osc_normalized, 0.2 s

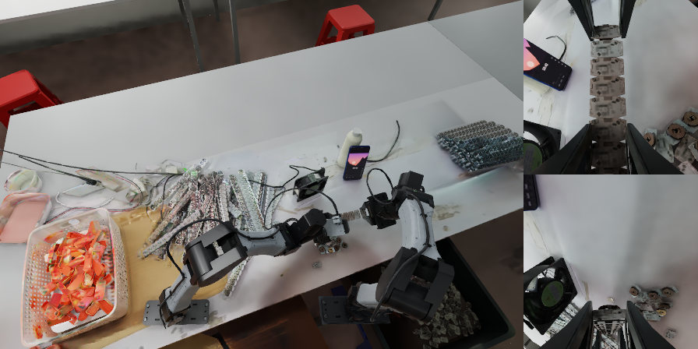R 282 -340 122, 33 26 -91, -88 -26 -40, 29. L 266 -237 94, 45 -76 -47, -87 -24 -43, 30. Camera -88 4 974, 53 0 -85, -1 -100 -1

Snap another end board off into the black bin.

[0.005, -0.010, -0.004, 0.123, 0.039, 0.047, 1.00, 0.000, 0.000, 0.000, 0.000, 0.000, 0.000, 1.00]
